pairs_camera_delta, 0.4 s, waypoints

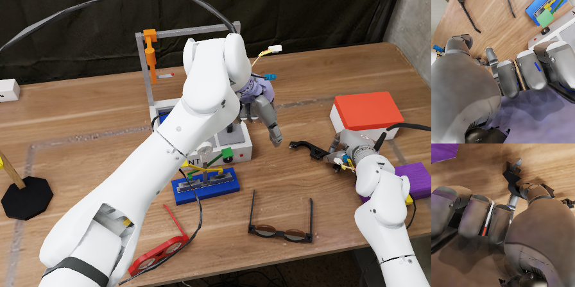R 304 31 1063, -24 43 87, -63 61 -48, 6, tips -56 -153 225, -54 -166 226, -30 -142 132, -9 -144 128, 10 -152 121. L 120 -7 815, 21 91 34, -5 -34 94, 26, tips -55 154 215, -54 190 216, -25 158 120, -4 160 116, 15 165 107. Camera 885, 0 -61 -79

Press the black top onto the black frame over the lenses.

R: position x=-1 y=-9 z=-3 rotation rx=+1.2 ry=+0.0 rz=-0.1 grip=-6 thumb thumb_x=+0 thumb_y=+0 thumb_z=+0 index index_x=+0 index_y=+0 index_z=+0 | L: position x=+0 y=+0 z=+0 grip=+3 thumb thumb_x=+0 thumb_y=+1 thumb_z=+0 index index_x=+0 index_y=-1 index_z=+0
